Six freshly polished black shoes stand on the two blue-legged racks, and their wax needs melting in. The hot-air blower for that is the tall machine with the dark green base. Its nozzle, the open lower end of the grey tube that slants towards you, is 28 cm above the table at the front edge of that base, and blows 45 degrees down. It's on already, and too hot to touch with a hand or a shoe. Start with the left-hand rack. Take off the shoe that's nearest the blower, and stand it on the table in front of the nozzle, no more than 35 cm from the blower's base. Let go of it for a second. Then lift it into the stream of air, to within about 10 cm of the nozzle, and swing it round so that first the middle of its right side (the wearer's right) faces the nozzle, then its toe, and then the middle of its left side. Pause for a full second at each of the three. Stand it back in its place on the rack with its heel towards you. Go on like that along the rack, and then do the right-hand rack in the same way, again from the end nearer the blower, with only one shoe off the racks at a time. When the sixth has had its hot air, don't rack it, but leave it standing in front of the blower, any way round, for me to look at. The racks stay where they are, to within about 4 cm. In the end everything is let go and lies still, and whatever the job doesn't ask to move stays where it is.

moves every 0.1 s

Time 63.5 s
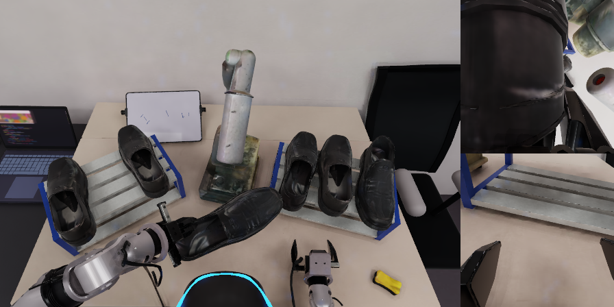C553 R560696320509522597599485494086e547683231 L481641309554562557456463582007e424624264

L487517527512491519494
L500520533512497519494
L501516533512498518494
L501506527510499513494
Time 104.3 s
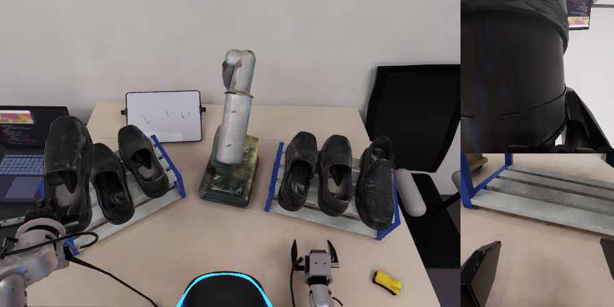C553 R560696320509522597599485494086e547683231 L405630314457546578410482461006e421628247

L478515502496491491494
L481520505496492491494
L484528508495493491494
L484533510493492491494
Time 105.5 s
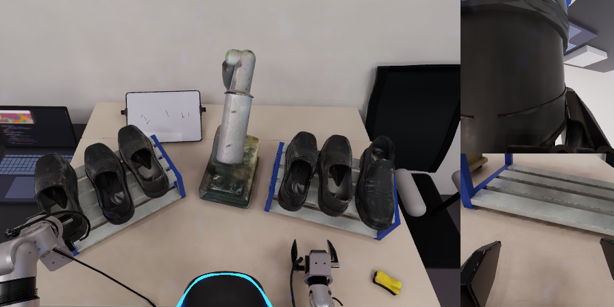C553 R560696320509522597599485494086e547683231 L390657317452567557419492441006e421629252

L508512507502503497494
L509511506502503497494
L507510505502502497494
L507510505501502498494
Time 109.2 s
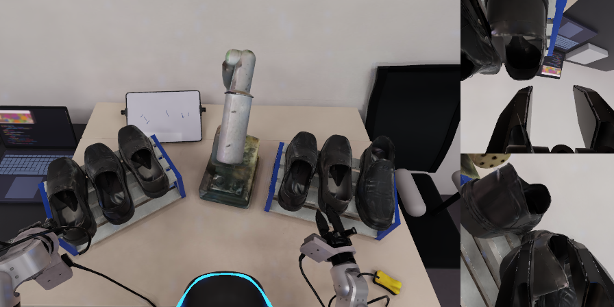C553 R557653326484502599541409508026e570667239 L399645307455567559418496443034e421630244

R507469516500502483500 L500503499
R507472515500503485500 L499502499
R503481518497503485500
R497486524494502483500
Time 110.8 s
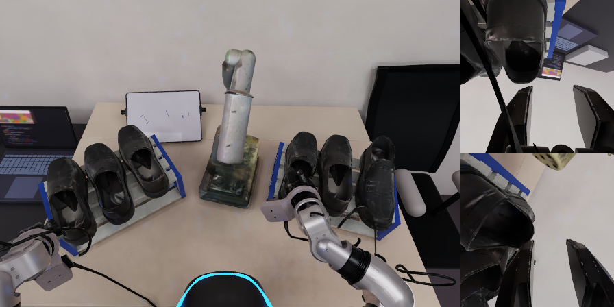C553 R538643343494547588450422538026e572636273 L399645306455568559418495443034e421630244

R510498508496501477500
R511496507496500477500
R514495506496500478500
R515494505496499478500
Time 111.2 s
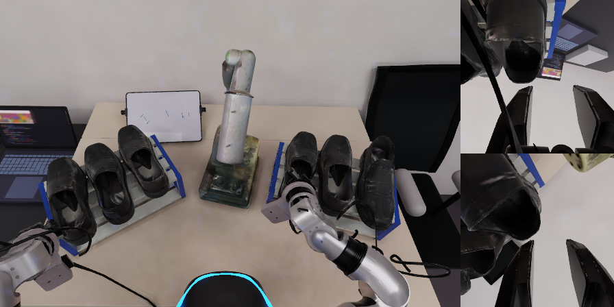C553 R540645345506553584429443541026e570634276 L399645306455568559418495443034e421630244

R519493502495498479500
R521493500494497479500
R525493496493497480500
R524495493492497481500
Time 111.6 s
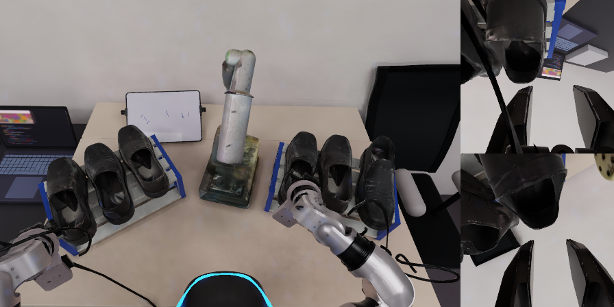C553 R545646344516558580414468541026e570631275 L399645306455568559418495443034e421630244

R518494495495499488500
R513497495495498491500
R512498496495499492500
R511498496495499492500
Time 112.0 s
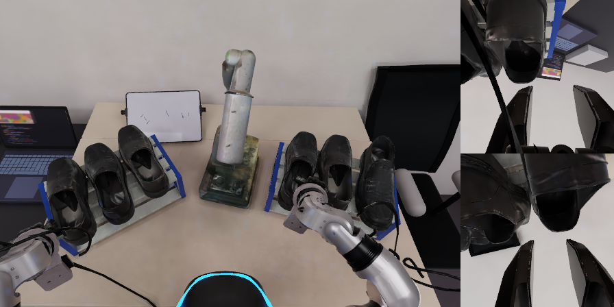C553 R550648341524562574409489539026e570629273 L399645306455568559418495443034e421630244

R507498496496500494500
R505498496496501495500
R504497497496501496500
R502496499498501497500e497492501
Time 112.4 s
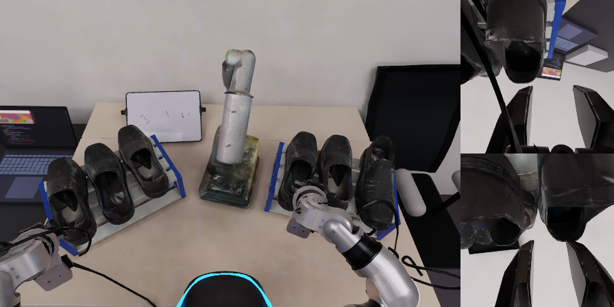C553 R551650339528566570407499537026e570629274 L399645306455568559418495443034e421630244

R503496498497502497500e497491501
R503498497496502496500
R502500497496502497500
R502496500
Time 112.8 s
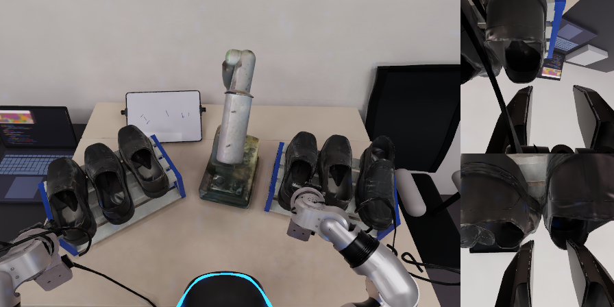C553 R551652337532568566407507537026e569627274 L399645306455568559418495443034e421630244

R502492502502502501500
R501491503503501502500
R501491503503501502500
R501491504503502502500
R501492503503502501500
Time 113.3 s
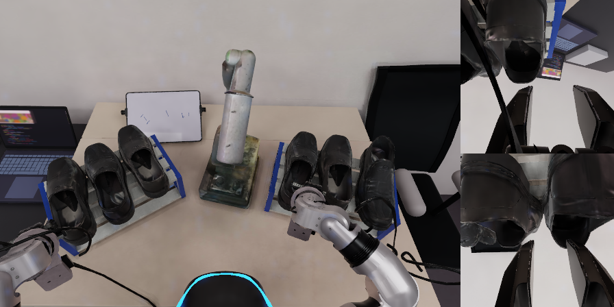C553 R552651337532568566408507538026e569627274 L399645306455568559418495443034e421630244

R501495502
R501497501
R500498501
hold
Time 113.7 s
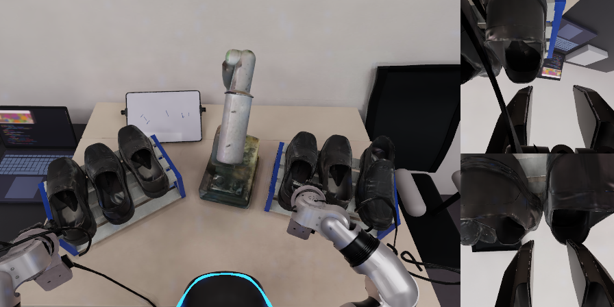C553 R552650338532567567408506539026e569627275 L399645306455568559418495443034e421630244

hold
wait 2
R503510509
R506518517500501500500
R507518516
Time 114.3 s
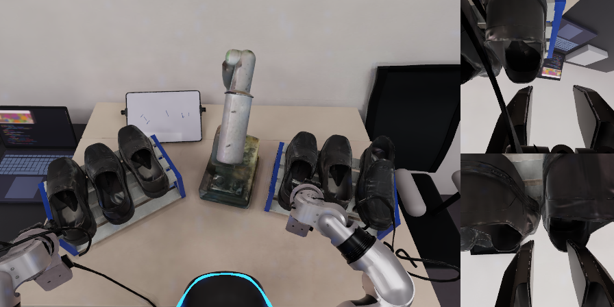C553 R552654341532568566408505539026e568628276 L399645306455568559418495443034e421630244

R507516514
R506515512
R506515512
R506512510
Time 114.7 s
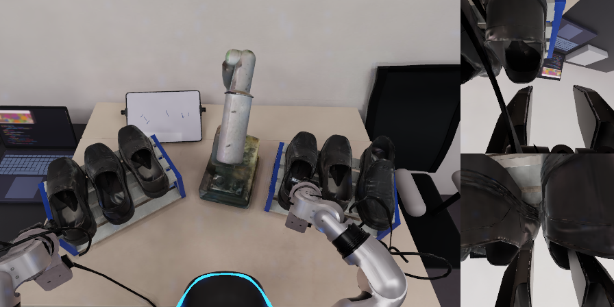C553 R553659345532568566408505540026e567630278 L399645306455568559418495443034e421630244

R505510508
R504509506
R503508506
R503507505
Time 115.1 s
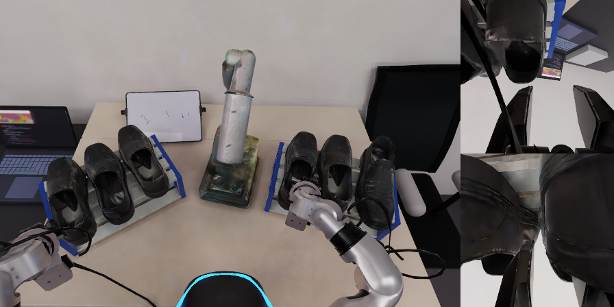C553 R554662347532568566408505540026e567632280 L399645306455568559418495443034e421630244

R503507505
R503506505
R502504503500501500474
R502502501500501499474
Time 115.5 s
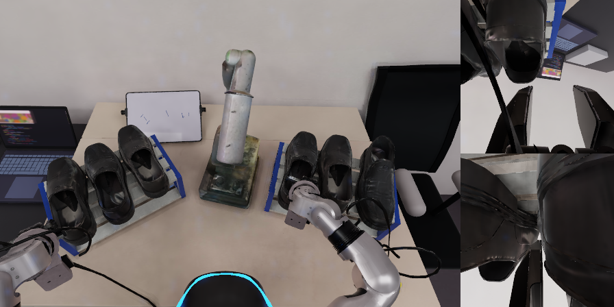C553 R554663349533568566409505540009e566633280 L399645306455568559418495443034e421630244

R502502500500501499487
R501502500500500499494
R501502500500500499494
R501502500500500499494
R501502500
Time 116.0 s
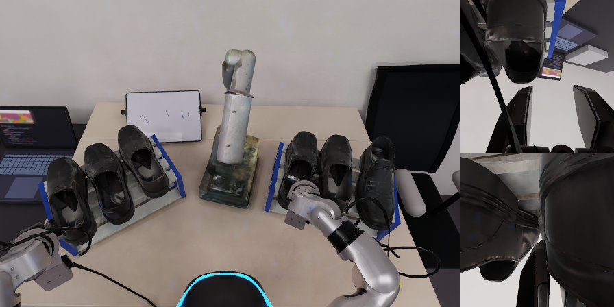C553 R555663349533567566409505541006e566632280 L399645306455568559418495443034e421630244

hold
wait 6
R499489495499498500494
R498476491498496500494
R493472479497491501494
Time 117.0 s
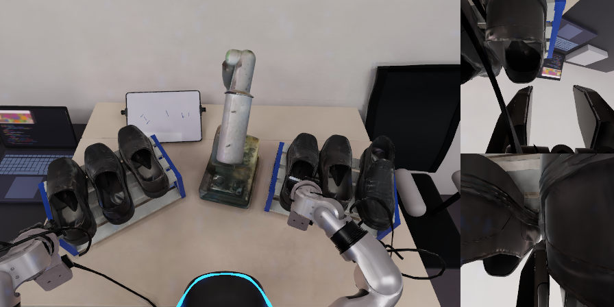C553 R555661346533569564408507538006e567631279 L399645306455568559418495443034e421630244

R487472471499487502494
R484477467499485502494
R483481465498484501494
R487482464498485500494
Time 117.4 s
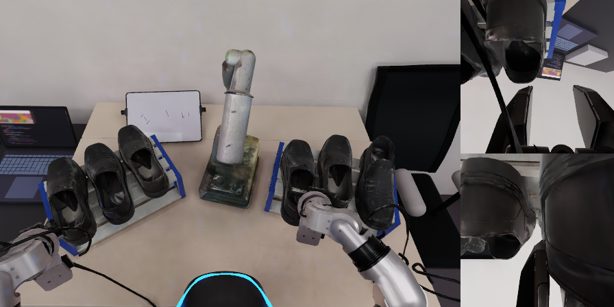C553 R553655335523572566403509524006e571626269 L399645306455568559418495443034e421630244

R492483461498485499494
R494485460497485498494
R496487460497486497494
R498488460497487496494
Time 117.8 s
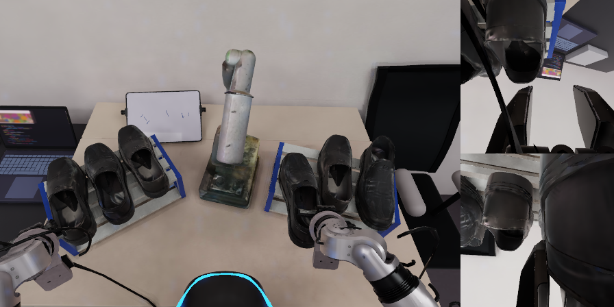C553 R554650321516573566401513509005e574623257 L399645306455568559418495443034e421630244

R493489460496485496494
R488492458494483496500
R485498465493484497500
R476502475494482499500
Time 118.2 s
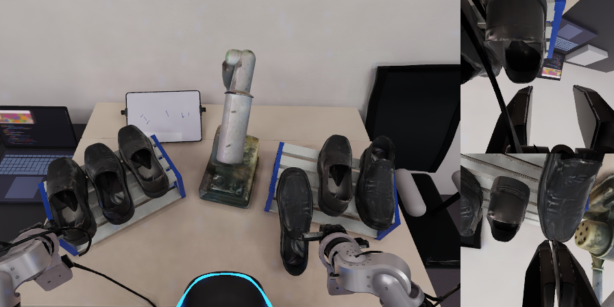C553 R552645309511574567402518495000e573622247 L399645306455568559418495443034e421630244

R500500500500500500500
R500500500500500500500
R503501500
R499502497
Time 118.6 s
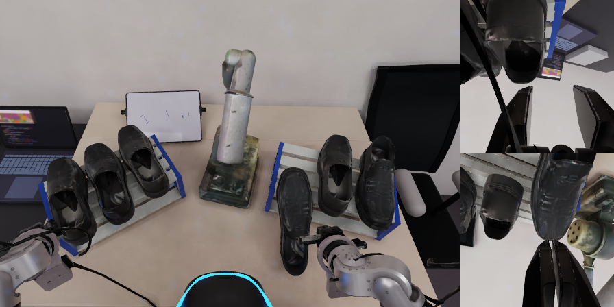C553 R550645308507573567402519491000e573622247 L399645306455568559418495443034e421630244

R499503498
R500503498
R500514496496503502536
R500524494494506504536
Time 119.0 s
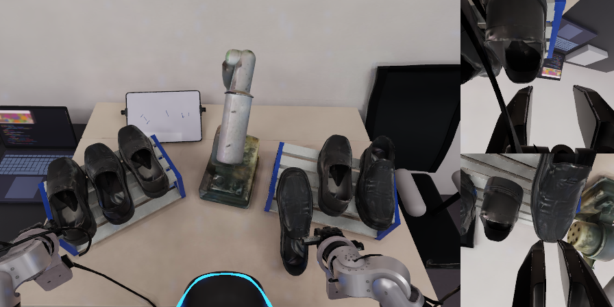C553 R550646308508574567402518491009e573622246 L399645306455568559418495443034e421630244

R500536493492510507526
R501542494492511507507
R501534496494509506500
R501534497494508506500
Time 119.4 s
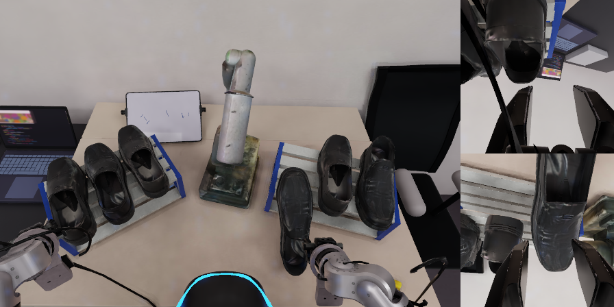C553 R550659306509580559401510502035e573622243 L399645306455568559418495443034e421630244

R502535497494509506500
R502532497494508505500
R502528499496506503500
R502524500497505503500
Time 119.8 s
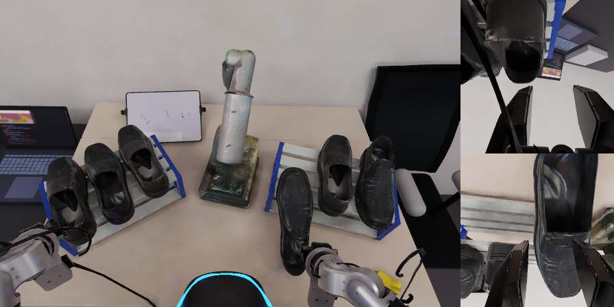C553 R550668305509584554401505509035e573622244 L399645306455568559418495443034e421630244

R502523500497504502500
R502518500498503502500
R501515501
R502512501
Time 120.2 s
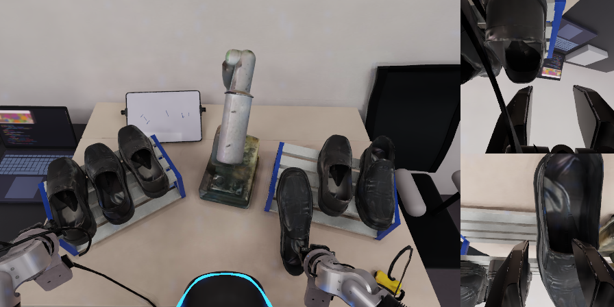C553 R551674306509585552401503513035e574623246 L399645306455568559418495443034e421630244

R501511501498501500500
R501511500
R501511500
R503510500
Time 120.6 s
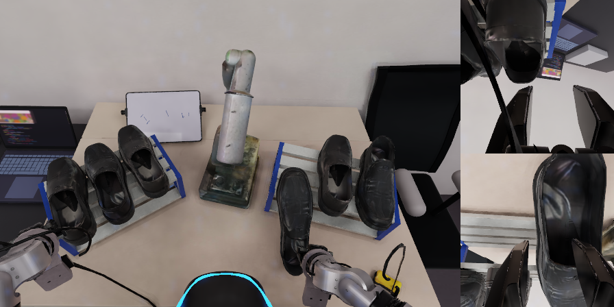C553 R551677307510585551401503514035e574623248 L399645306455568559418495443034e421630244

R502507500
R501505499
R501503499
R501503498
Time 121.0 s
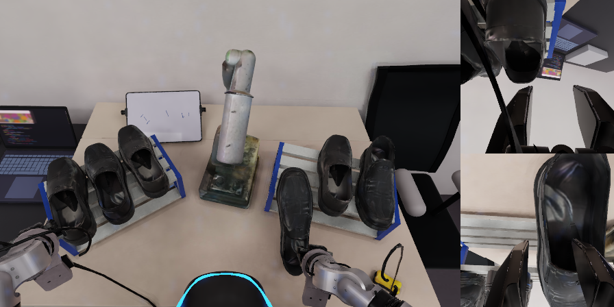C553 R551678307510585551401503514035e574623249 L399645306455568559418495443034e421630244

R501502498
R501502498
R501502499
R501501499
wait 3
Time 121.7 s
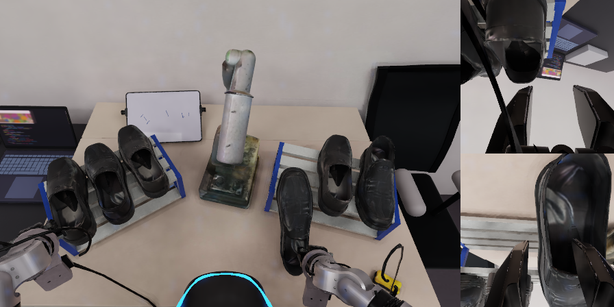C553 R552679306510586550401503514035e574623249 L399645306455568559418495443034e421630244

hold
R501506507505500500500
R502512513508500500500
R502511513508499499500
R501509512508499499500
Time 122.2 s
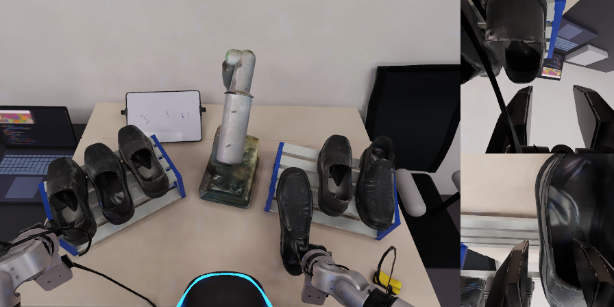C553 R553682309510583555401503515035e574624251 L399645306455568559418495443034e421630244

R501507511507499499500
R500508510506499499500
R500506509506499499500
R501503506504499499500
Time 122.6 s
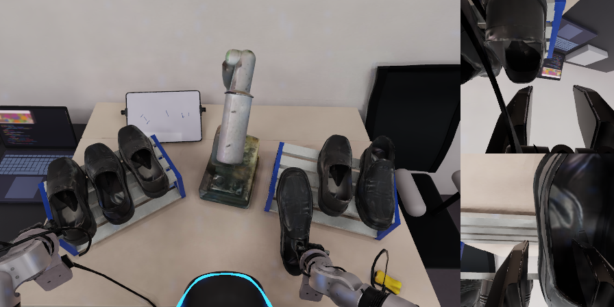C553 R553685313511579561401503514035e575626254 L399645306455568559418495443034e421630244

R501502505504499500500
R501503505504499500500
R501505506504499499500
R500505507504499499500
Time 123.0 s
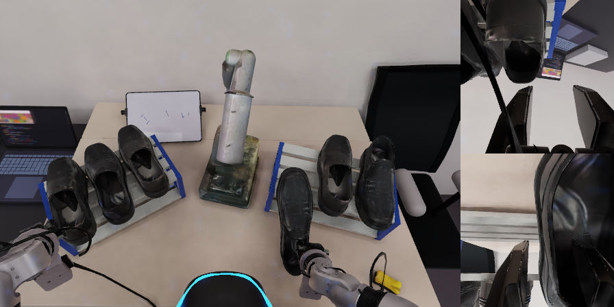C553 R553686314511576564401502514035e575627255 L399645306455568559418495443034e421630244

R500502505503499499464
R500500503502500500464
R499499501501500500478
R498499501501499501494
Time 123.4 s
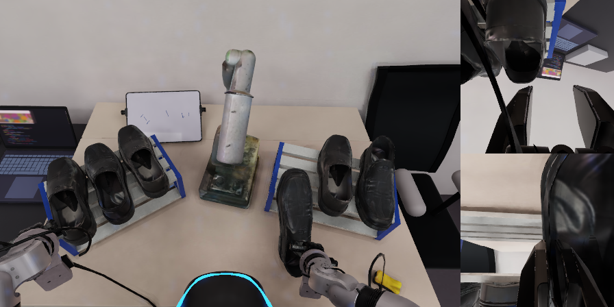C553 R554688315511576564401503514005e575628256 L399645306455568559418495443034e421630244

R498498502502499501495
R497498502502499501495
R498498502
R498498502
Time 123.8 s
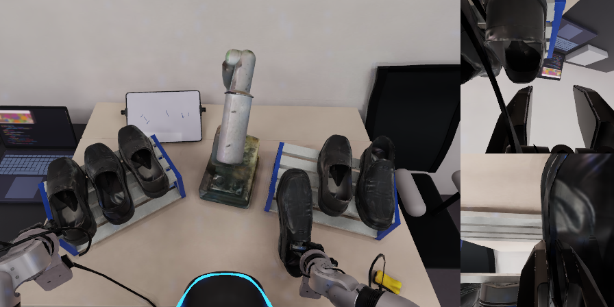C553 R554688315511575565401503514005e575628256 L399645306455568559418495443034e421630244

R498498502
R498498502
R498498502
R500498501
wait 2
R500486497
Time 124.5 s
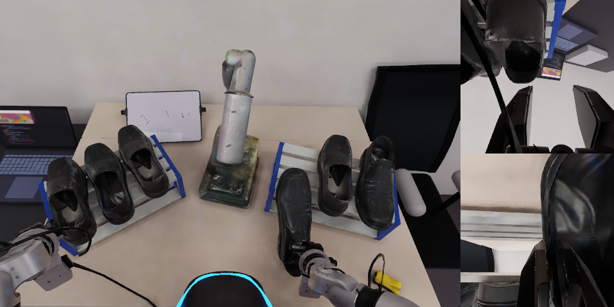C553 R554687315510575566401503513005e575627256 L399645306455568559418495443034e421630244

R500474493
R496479492496495500495
R490495493490488500495
R484502490487483499495
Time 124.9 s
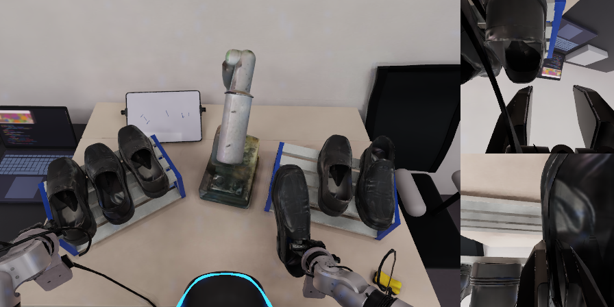C553 R552680314506576565400503506005e574624251 L399645306455568559418495443034e421630244

R486498489488484498495
R482498487489483498495
R480502487489483498495
R479507492488483498495
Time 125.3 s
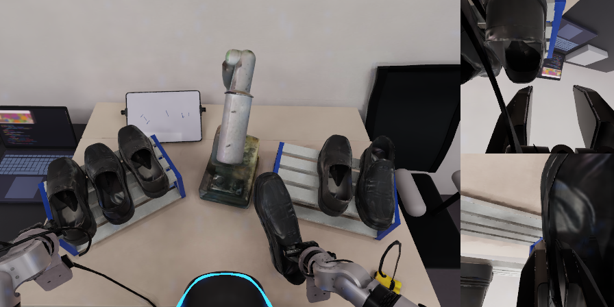C553 R545680310495583555402507481005e574624253 L399645306455568559418495443034e421630244

R478510497488484498495
R479511501487485497495
R480510503487486497495
R480509503487485497495
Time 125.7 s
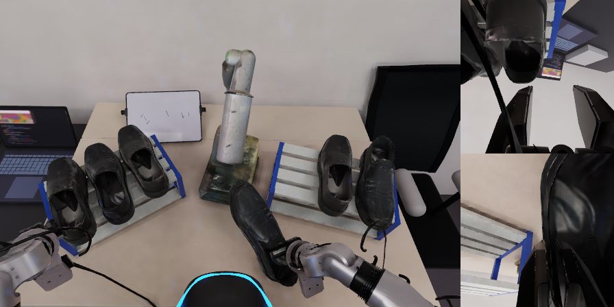C553 R536683310488590541409507459005e573627264 L399645306455568559418495443034e421630244

R481507502488486496495
R480506501488486495495
R478506501487486495495
R478506501486487494495
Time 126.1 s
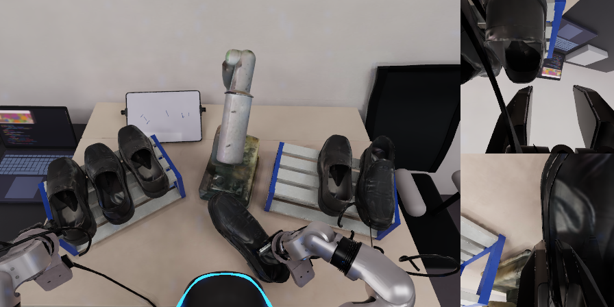C553 R527685312487595527420506441005e568629277 L399645306455568559418495443034e421630244

R479507501486488493495
R476507500485488492495
R476506501486489491495
R474508502486492490495
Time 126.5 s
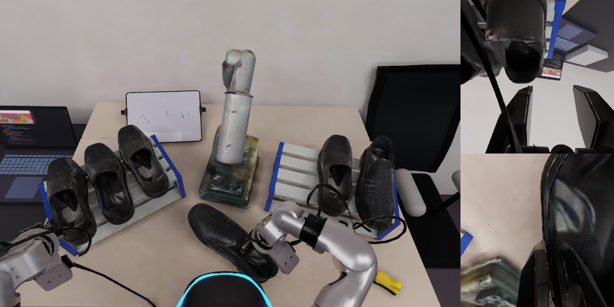C553 R517688313495599511431505427005e555630289 L399645306455568559418495443034e421630244

R478509504488495489495
R485507503491498492495
R492507504494501493495
R493507503496501494495
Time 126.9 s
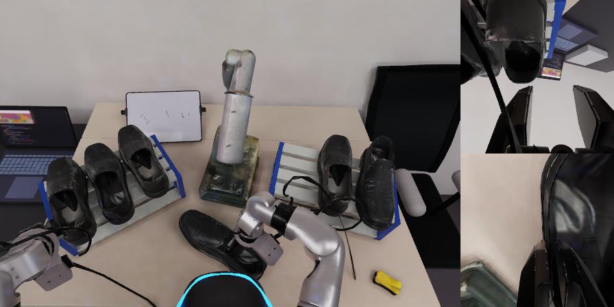C553 R511692314504600502435505424005e543631295 L399645306455568559418495443034e421630244

R491508502496500494495
R496504503498501496495
R499504502
R502504501
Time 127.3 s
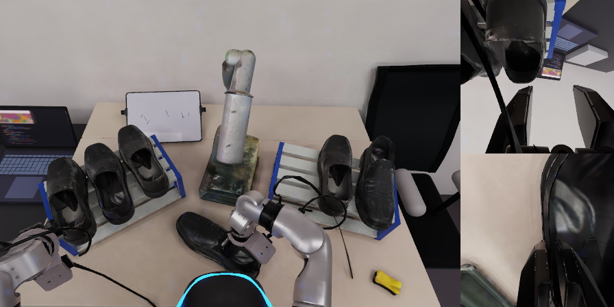C553 R509695315508600500434505425005e538633297 L399645306455568559418495443034e421630244

R501506499e497497500
R500506499e496497500
R501507499
R501506498
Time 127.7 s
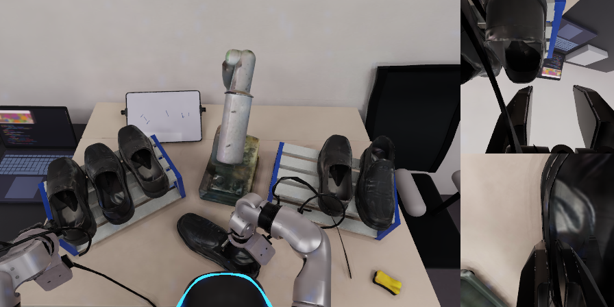C553 R509697315507600500434505425005e537633297 L399645306455568559418495443034e421630244

R501502498
R501500498
R501499498
R501499498
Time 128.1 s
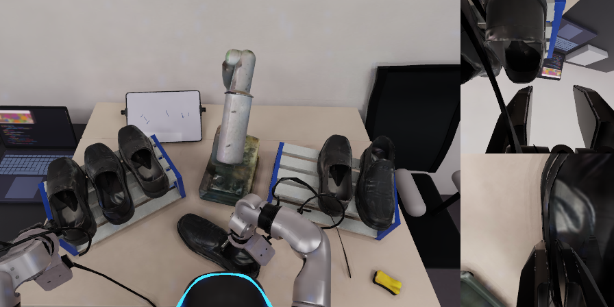C553 R509698315507600501434505425005e537633297 L399645306455568559418495443034e421630244

R501499498
R501499498
hold
hold
hold
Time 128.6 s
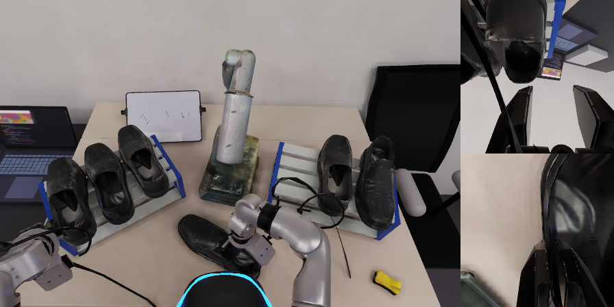C553 R510698315508600500435506424005e537633297 L399645306455568559418495443034e421630244

hold
hold
R500495499502500502534
R501491498504499505534
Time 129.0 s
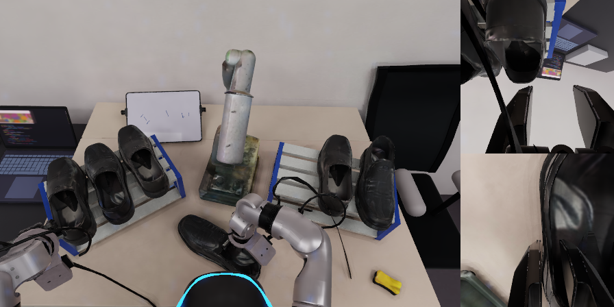C553 R509697315508600501434505425014e538633297 L399645306455568559418495443034e421630244

R502491496507499509524
R501494493509498512505
R500497492512497515500
R500497492514496516500
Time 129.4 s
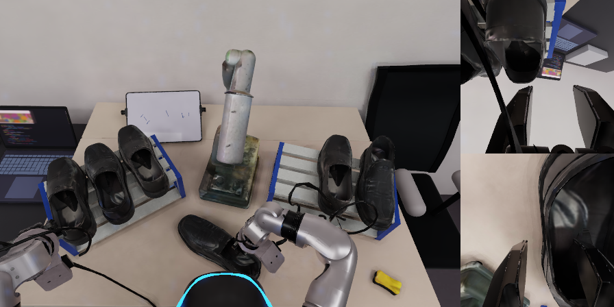C553 R512694313492599512433503426038e551632292 L399645306455568559418495443034e421630244

R498498496511496511500
R496497496512496511500
R497498496513497514500
R501499496516497517500
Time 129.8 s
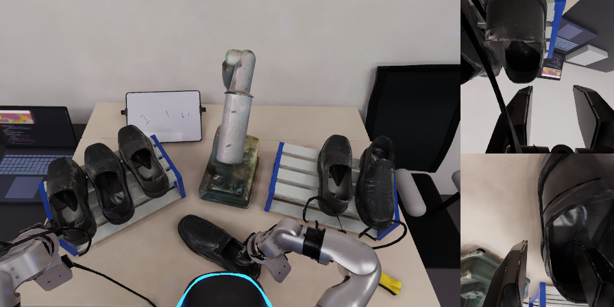C553 R513694312477594525433503426038e561634286 L399645306455568559418495443034e421630244

R497498496517496518500
R495496498517495518500
R494495499517496517500
R494496500516496515500
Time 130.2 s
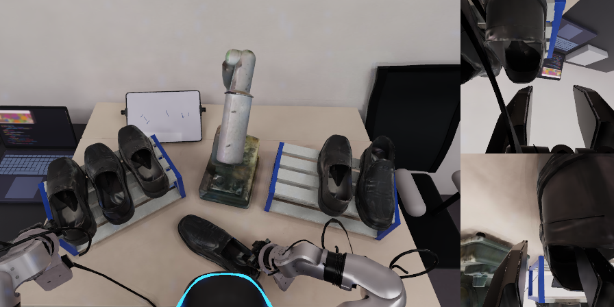C553 R513694311461584538433502426038e570637276 L399645306455568559418495443034e421630244

R493496499514496514500
R495497499512496512500
R496498498510497510500
R496499497506497506500
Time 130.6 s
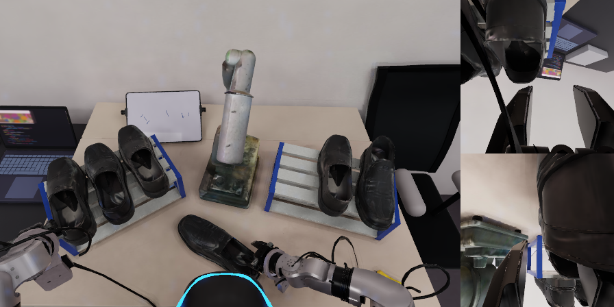C553 R512693312447570549434503425038e573639271 L399645306455568559418495443034e421630244

R496499496503498503500
R498501495
R499502495
R499503494
